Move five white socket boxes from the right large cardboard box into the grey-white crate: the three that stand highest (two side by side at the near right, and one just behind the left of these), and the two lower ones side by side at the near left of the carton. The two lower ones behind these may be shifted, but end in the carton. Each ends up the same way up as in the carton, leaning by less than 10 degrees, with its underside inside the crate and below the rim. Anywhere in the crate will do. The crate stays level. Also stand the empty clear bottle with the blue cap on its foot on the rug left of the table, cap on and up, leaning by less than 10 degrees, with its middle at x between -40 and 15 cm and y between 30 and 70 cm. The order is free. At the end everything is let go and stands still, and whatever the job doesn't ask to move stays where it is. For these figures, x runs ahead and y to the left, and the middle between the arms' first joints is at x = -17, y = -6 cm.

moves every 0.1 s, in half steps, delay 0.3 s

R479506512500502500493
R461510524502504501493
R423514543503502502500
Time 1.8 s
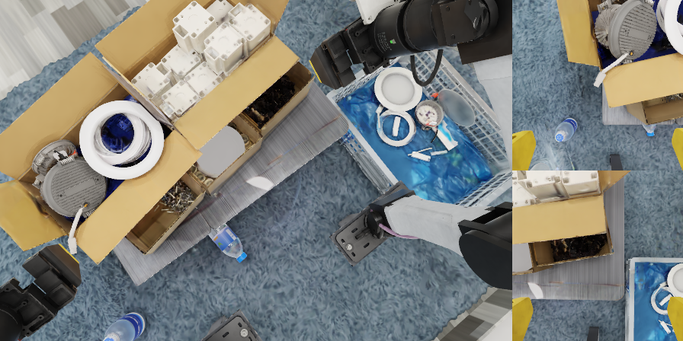C580 R526611323467588534580507559094 L420612229467586538580503561095

R394512560507498505500
R368502576511494508500
R354490585516494512500
R349486589520492514500
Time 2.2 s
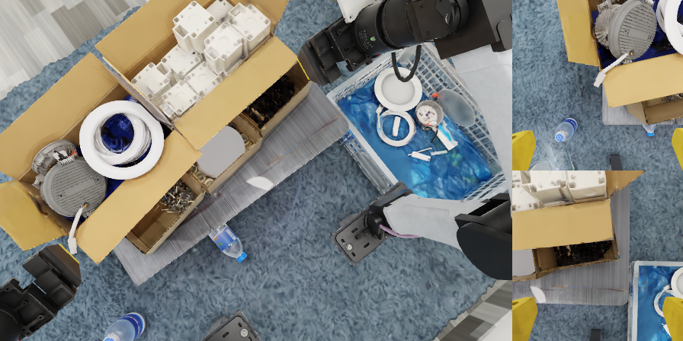C580 R519614325467589532579508561088 L420612229467586538580503561095

R346490587520492514500
R352506581518492513500
R357518578515492513500
R376534569512494511500
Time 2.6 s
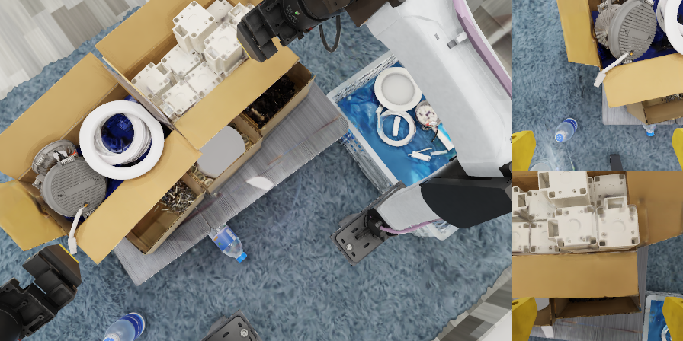C580 R495616336462586533574507567088 L420612229467586538580503561095

R391540560512496511500
R416546546510498510500
R433544536509500509500
R454534527509502509500
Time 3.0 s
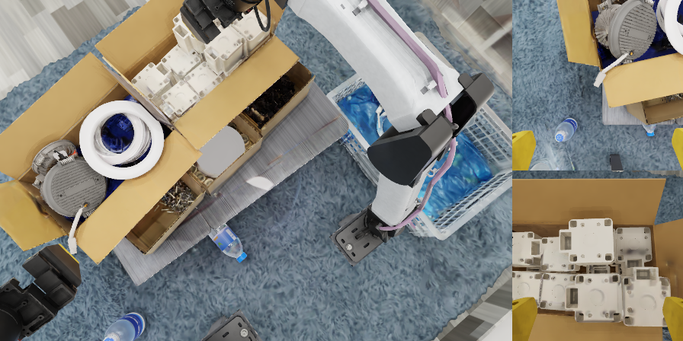C580 R474622347457584535570506571088 L420612229467586538580503561095

R469536520507502505500
R481528513
R484512508
R485504507
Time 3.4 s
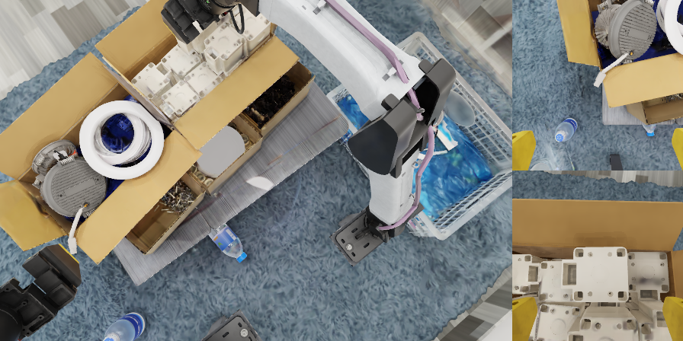C580 R465628351455581536569506573088 L420612229467586538580503561095

R487506505
R490508503
R490508503
R492508501
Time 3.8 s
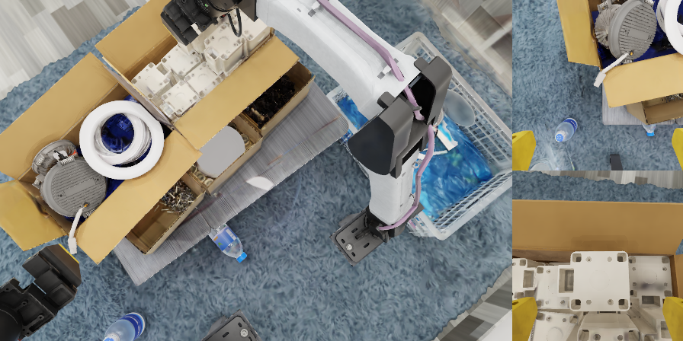C580 R464630352454581537569505572088 L420612229467586538580503561095

R494508501
R498508503
R500506503
hold
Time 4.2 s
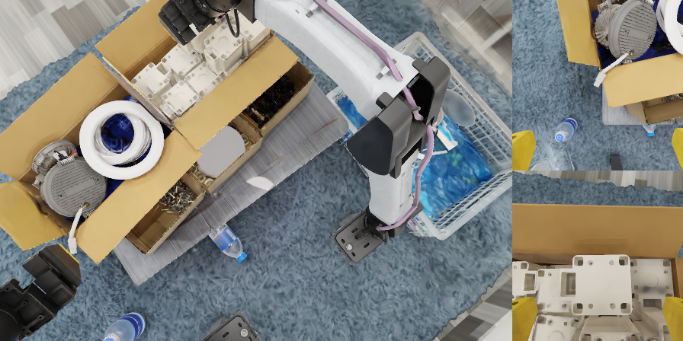C580 R463630352454580538569505572088 L420612229467586538580503561095

hold
hold
hold
R495516504498500499500
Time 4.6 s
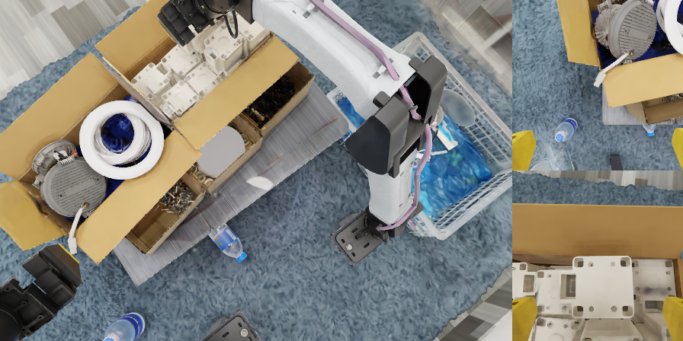C580 R463631352454580538569505572088 L420612229467586538580503561095

R487532508495500497500
R480548511493500493500
R478556511490498490500
R478540511493498493500
R483524507495498497500
R487510501
R491506499
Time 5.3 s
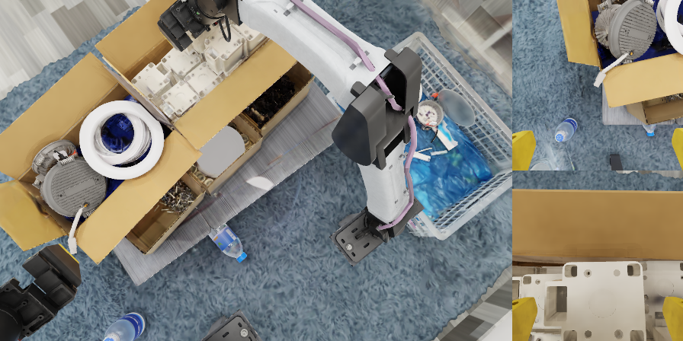C580 R460642355458584534570505572088 L420612229467586538580503561095

R491504499
R492506497
R495508497
R496504495
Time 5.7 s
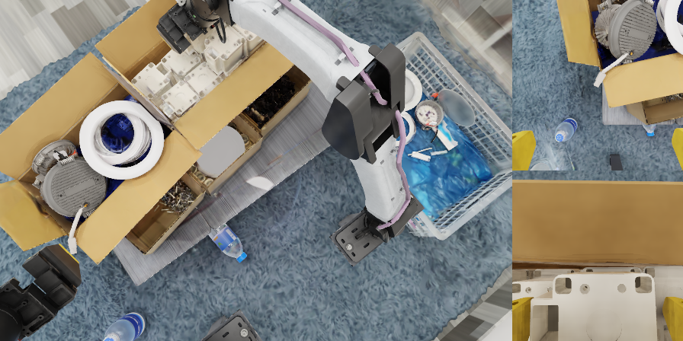C580 R459646356459585533570505572088 L420612229467586538580503561095

R493496495
R493494495
R495494497
R496494495
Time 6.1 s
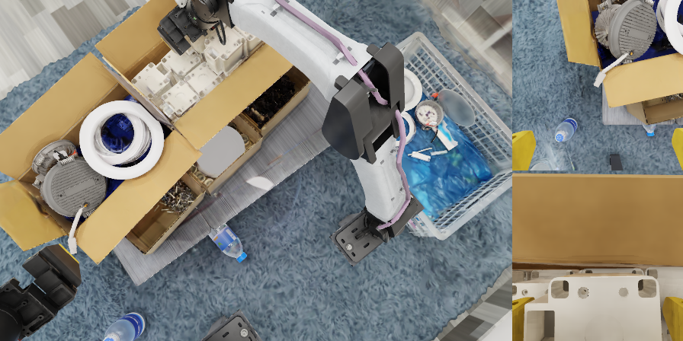C580 R459648356459585533570505572088 L420612229467586538580503561095

R496494495
R496494495
R498494496
R498494499
R500494500
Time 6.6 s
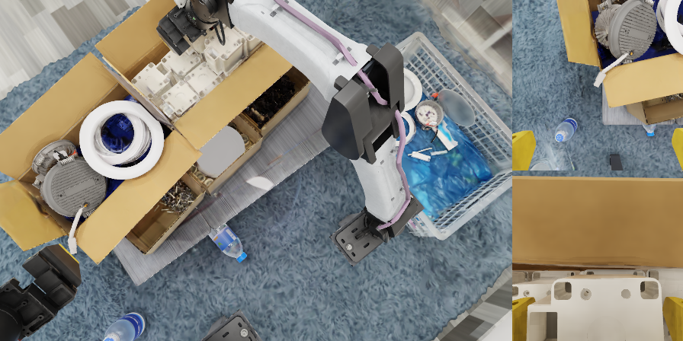C580 R458647356459585533569505572088 L420612229467586538580503561095

R502494501
R502494501
R502496501
R502496501
R502496501
R502496501
R502496501
R502496501500500500460
R502496501500500500460
R500496500500500500460
R500496500500500500460
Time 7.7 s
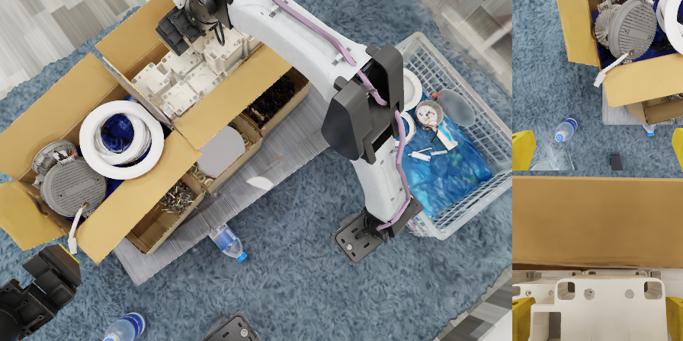C580 R458647356459585533569505572081 L420612229467586538580503561095

R499498502500500500460
hold
hold
R500506500
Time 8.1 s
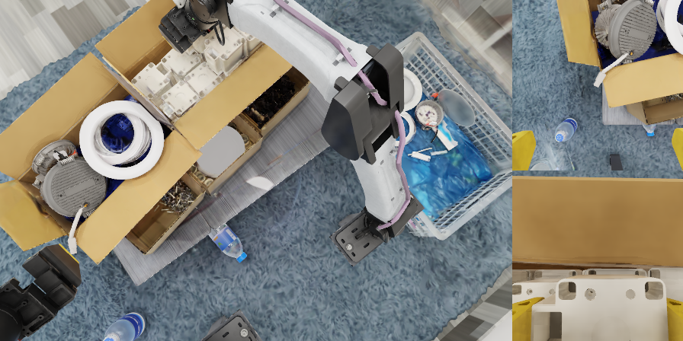C580 R458647355459585533569505572074 L420612229467586538580503561095

R500506500
R500506500
R500506500
R500504500
R500504500
R500504500
R500504500
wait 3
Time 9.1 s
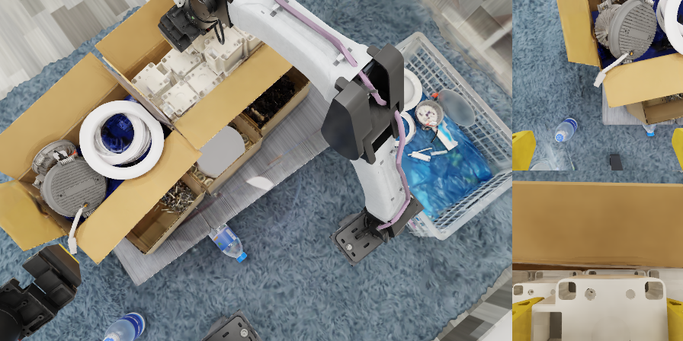C580 R458646356459585533569505572074 L420612229467586538580503561095

hold
R501484498503500502490
R502468497507500505490
R506436495510500510490
R510406493514500515490
R516358487521502522490
R522316483526502528490
R570320471523510523490
R617342460514520515490
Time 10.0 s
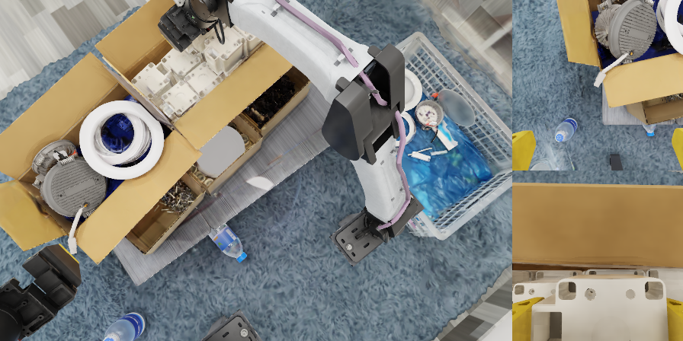C580 R458644355458584534569505572074 L420612229467586538580503561095

R657392452506530509490
R679438455501540506490
R685480457498550503490
R681496459499556504490
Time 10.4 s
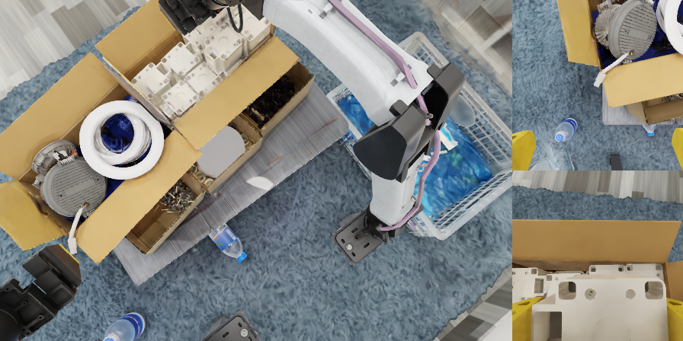C580 R467620351451576543571506570074 L420612229467586538580503561095

R676504458503566507490
R675506457506574509490
R673510456509582511490
R673516456509590511490
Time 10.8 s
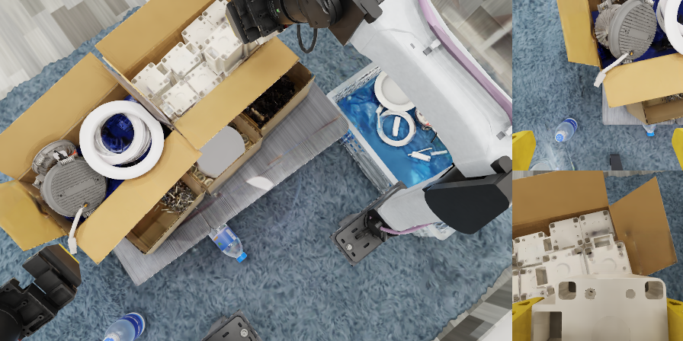C580 R498618344462578550585508552074 L420612229467586538580503561095

R669526455509596511490
R666534453507600510490
R659544448504600508490
R655550443503600507490
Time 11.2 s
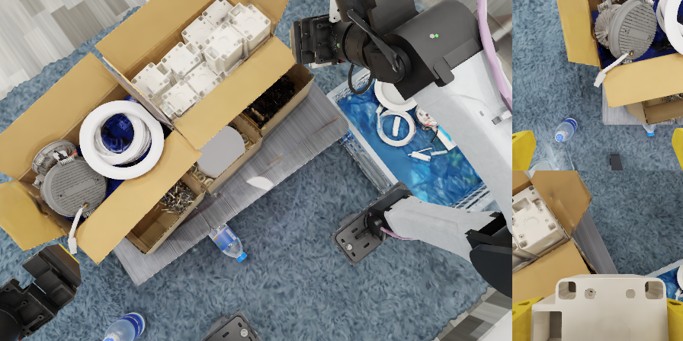C580 R527622336482578560598511516074 L420612229467586538580503561095

R646554442503600507490
R642556438502600504490
R634558438500600503490
R631560436499598502490
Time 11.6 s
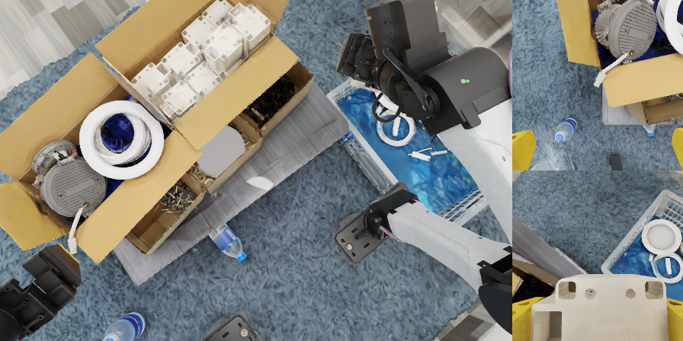C580 R553629329508578562594515469074 L420612229467586538580503561095

R625562434499598502490
R620562431498596499490
R614562432498594499490
R611566429497594498490
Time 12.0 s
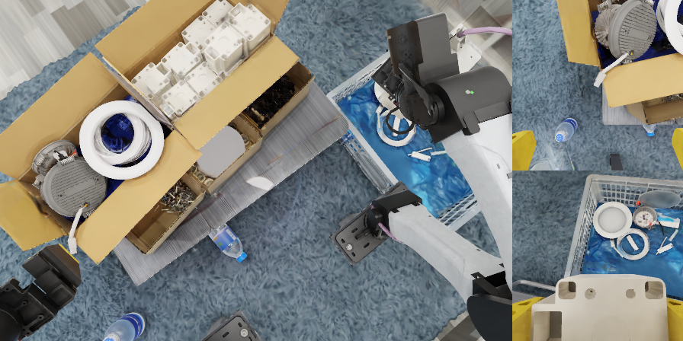C580 R572638321530580552572517433074 L420612229467586538580503561095

R608570430495594497490
R605572432496592495490
R602574435499592494490
R601574434499590494490
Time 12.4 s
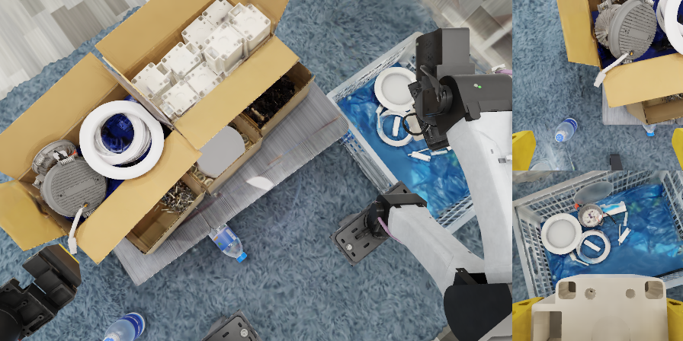C580 R594651307549584525525514404074 L420612229467586538580503561095

R599580433499590494490
R599586433497588493490
R595596432497586493490
R590602431495582494490
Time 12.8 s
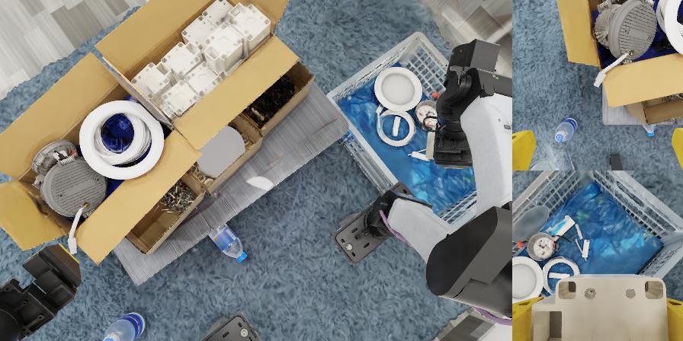C580 R611664293551586495475509404074 L420612229467586538580503561095

R578600438496570492490
R567596447497560490490
R547582467498540489490
R535574481498526489490
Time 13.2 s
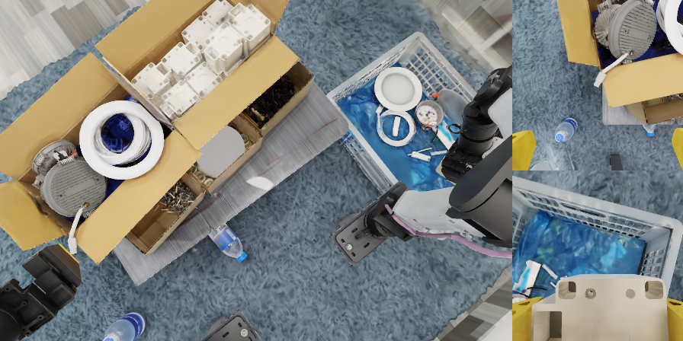C580 R624682279540586469434504425074 L420612229467586538580503561095

R523570492498514489490
R516570494498508489490
R511572491497504490490
R505574486496502492490
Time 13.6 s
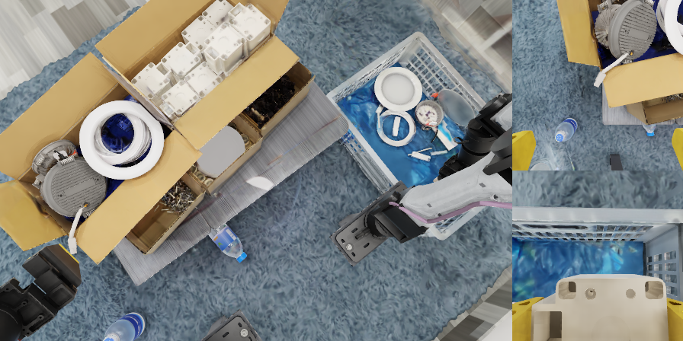C580 R629698273532586460419502441074 L420612229467586538580503561095

R501576481495502494490
R499576480495502494490
R498574479495502494490
R498572482495502494490
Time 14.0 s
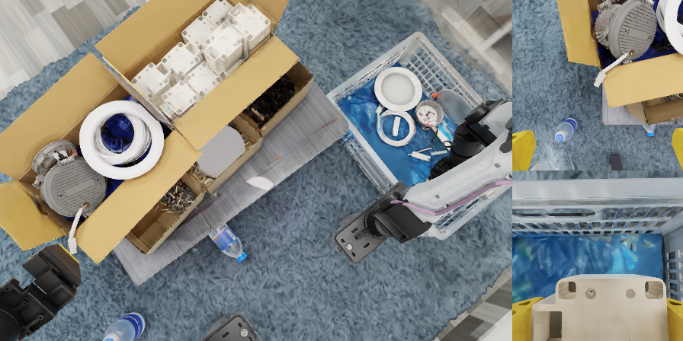C580 R631711274532586460419504442074 L420612229467586538580503561095

R497564480495502494490
R498556482495502494490
R502542484496502492490
R503534485496502492490
